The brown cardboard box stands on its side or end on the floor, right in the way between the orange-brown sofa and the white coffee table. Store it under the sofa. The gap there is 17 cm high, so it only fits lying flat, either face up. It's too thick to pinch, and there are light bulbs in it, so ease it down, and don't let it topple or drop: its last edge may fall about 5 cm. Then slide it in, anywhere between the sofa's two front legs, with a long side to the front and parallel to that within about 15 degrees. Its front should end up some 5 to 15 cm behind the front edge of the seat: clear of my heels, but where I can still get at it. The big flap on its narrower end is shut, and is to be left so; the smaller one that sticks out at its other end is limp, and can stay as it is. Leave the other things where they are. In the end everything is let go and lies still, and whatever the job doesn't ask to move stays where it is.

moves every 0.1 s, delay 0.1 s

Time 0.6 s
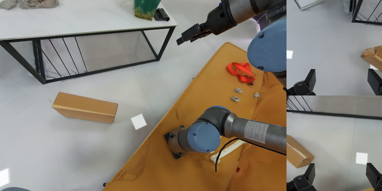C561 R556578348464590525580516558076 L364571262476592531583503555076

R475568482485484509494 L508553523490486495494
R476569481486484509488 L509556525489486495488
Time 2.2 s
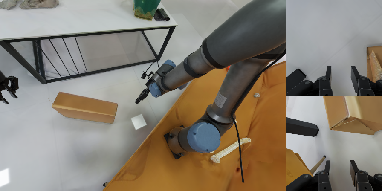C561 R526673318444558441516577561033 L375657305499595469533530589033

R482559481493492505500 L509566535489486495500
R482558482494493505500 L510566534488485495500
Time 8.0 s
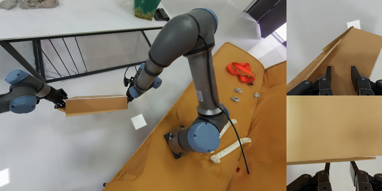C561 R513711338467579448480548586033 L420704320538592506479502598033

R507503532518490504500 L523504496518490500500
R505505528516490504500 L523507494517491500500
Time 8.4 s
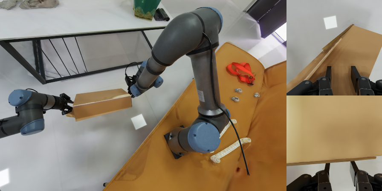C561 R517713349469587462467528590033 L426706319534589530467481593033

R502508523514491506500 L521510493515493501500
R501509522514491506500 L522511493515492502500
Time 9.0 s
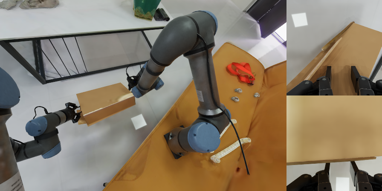C561 R519718361465592479452501588033 L435712315523579557457456579033

R494515521515488509500 L522517491517492505500
R492519521516488509500 L523521491517491507500
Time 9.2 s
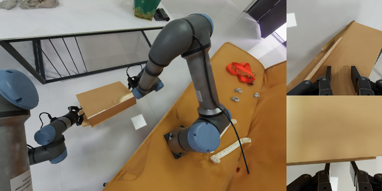C561 R518721366461591487445488582033 L439717312515572568454445570033

R490521519516488510500 L522522490517491508500
R488526517514488510500 L521527490517491509500
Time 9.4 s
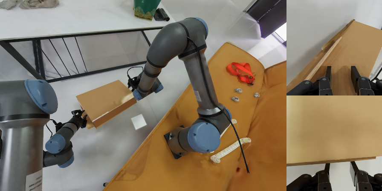C561 R517725370457590494440476576033 L442721310507565575453436561033

R488529514513488511500 L520529490516491508500
R487528511511489510500 L517528492513493508500
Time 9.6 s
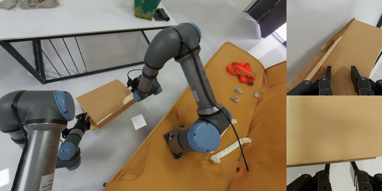C561 R515730374451587499437466569033 L446727308499558582454427551033

R487525507509490509500 L514525492511494507500
R489518504506492507500 L511517495509495506500
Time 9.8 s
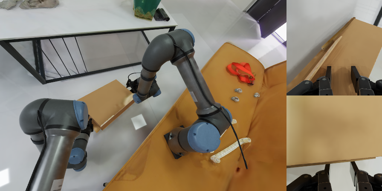C561 R513734376447585502435457563033 L448732306493552585456422544033

R491514502505494506500 L509512496508496504500
R494511500502496503500 L506509499505498502500
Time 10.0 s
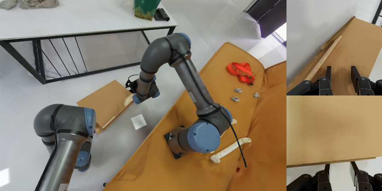C561 R512737378444582503434453558033 L449735305488547587457418539033

R497513499 L503510500
R500509499 L500506499
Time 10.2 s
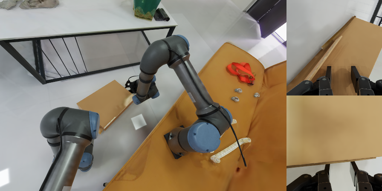C561 R511739378443582503434452557033 L450736305487546588457417537033

R502505501 L498503497
R505502503 L495501494
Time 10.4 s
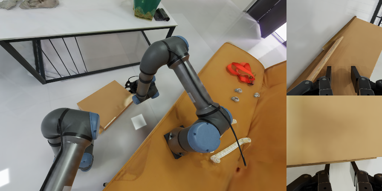C561 R511740378443582502433452557033 L450737305488545588457417536033

R507501507 L493501491
R505501506 L495500493
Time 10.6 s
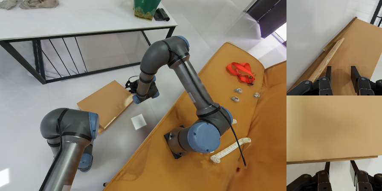C561 R513740379443582502433452557033 L449737303488545588457417536033

R501500503 L498500497
hold
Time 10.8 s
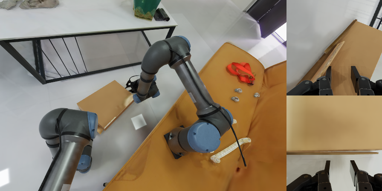C561 R513740380443582502433452557033 L448737302488545588457417536033

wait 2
R502491502500501501500 L499491500
R504482505 L498481500
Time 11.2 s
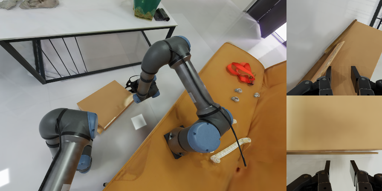C561 R513740380443582502433452557033 L448737302488545588457417537033

R504463506498508501513 L498464504499501500500
R502451504497513501513 L497454508499502501500
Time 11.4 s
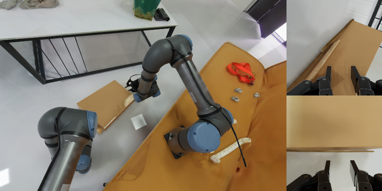C561 R514736381442581502435452558034 L448733302488546588457418537033

R500442502495518502540 L496447521494509502500
R499443502495518503535 L494446531490514502500
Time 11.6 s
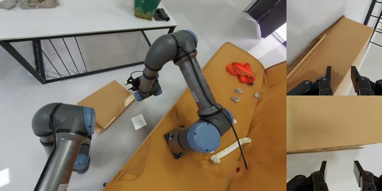C561 R514727381442581506441453565046 L447725304490547588458418539033

R499454503496514502540 L493457540485519503514
R499466504497510501527 L495469541484521503514
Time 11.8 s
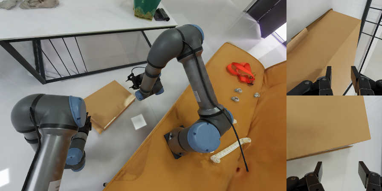C561 R514714382441580511451454575072 L446714312500556583466422552033

R500483503499504500515 L495484542483522504525
R500493501 L496489541484522503514
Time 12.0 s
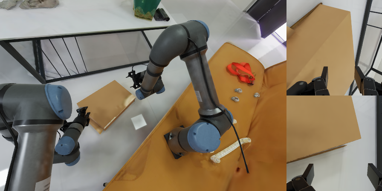C561 R514711383441580512454455576086 L446711317507563578473426562046

L496496541484522503522
L496499541484522503512
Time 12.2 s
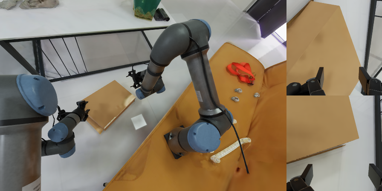C561 R514710383441580512454455577087 L445710326519573566487435575059

L496503541483523504520
L496505540483522504510
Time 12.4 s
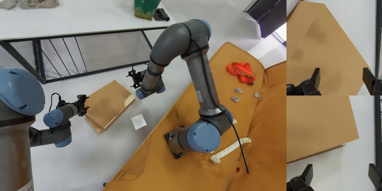C561 R514710383442580512454455577087 L444711333525580555500444583069

L496507539484522503516
L497509539484522503507
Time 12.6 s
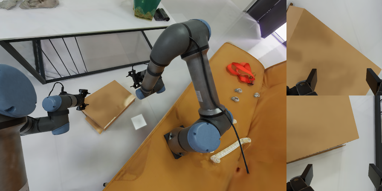C561 R514710383442580512454455577087 L444713340530586541513453588079

L497513539484523503509
L498515539484523504500
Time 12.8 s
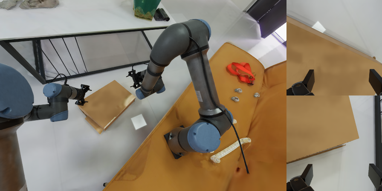C561 R514710383442580512454455577087 L443715345533589531523460589085

L499519536484522504500
L499522534483522504500
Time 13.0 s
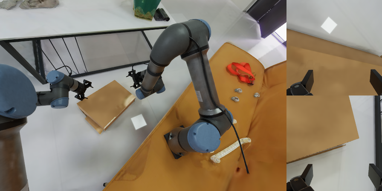C561 R514710383442580512454455577087 L443718354534593513540473588087

L500527534483522503500
L501530533483522503500
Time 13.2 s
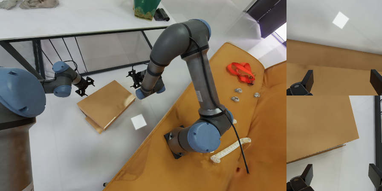C561 R514710383442580512454455577087 L443721359534594502549481585087

L504534527485520503500
L505535522487518503500
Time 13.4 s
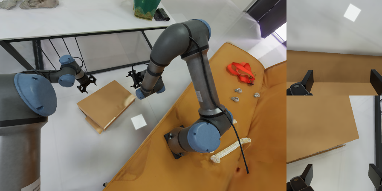C561 R514710383442580512454455577087 L443728366530594484563493577087

L507533511491511502500
L507528505495507501500
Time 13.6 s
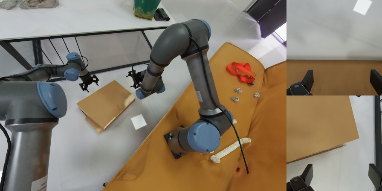C561 R514710383442580512454455577087 L444735369527593475570499571087

L505516498
L502507500
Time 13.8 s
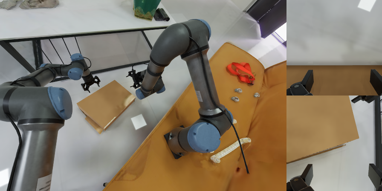C561 R514710383442580512454455577087 L446739369526593473572500570087

hold
hold
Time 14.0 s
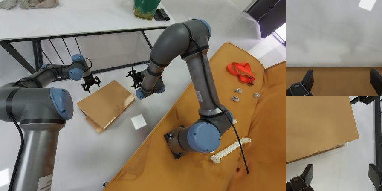C561 R514710383442580512454455577087 L446739369526593473572500570087

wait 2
L505500495
L509500490
L513499486
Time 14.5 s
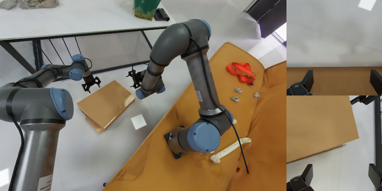C561 R514710383442580512454455577087 L447740367526593473572500569087

L513497488
L515497488
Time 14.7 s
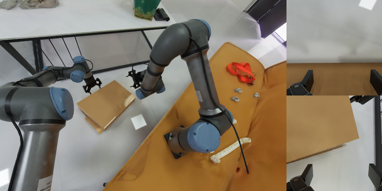C561 R514710383442580512454455577087 L449740364526593473572500569087

L515497488
L518497487
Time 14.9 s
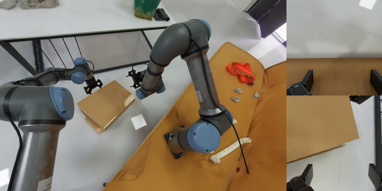C561 R514710383442580512454455577087 L452740362526593473572500570087

L520498485500499499500
L524498482
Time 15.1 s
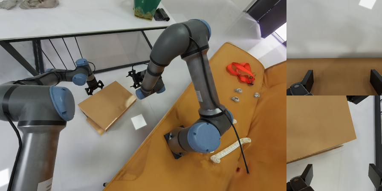C561 R514710383442580512454455577087 L455740359526593473572500570087

L525497480499499499500
L530497475498500499500
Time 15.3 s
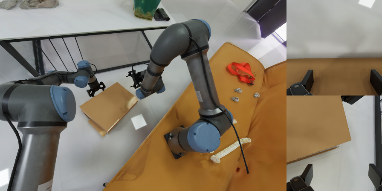C561 R514710383442580512454455577087 L460740355527592473571500570087

L533498472498499498500
L539498467497499497500
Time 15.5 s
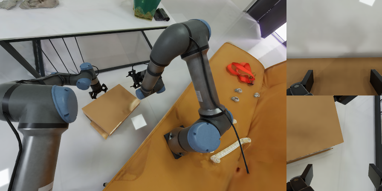C561 R514710383442580512454455577087 L464740351527592471571501570087

L542498465497499496500
L545498463496499495500
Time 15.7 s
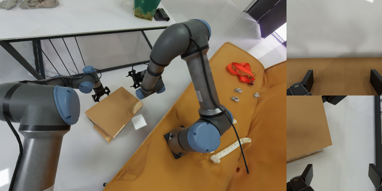C561 R514710383442580512454455577087 L471740345529591470571501571087

L545499462496499495500
L545498461495499494500
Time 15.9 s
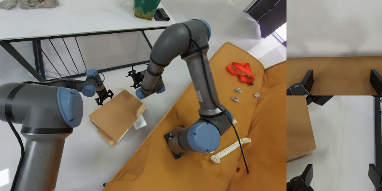C561 R514710383442580512454455577087 L479740338532589468570500571087

L545498461494499494500
L546498461494498493500
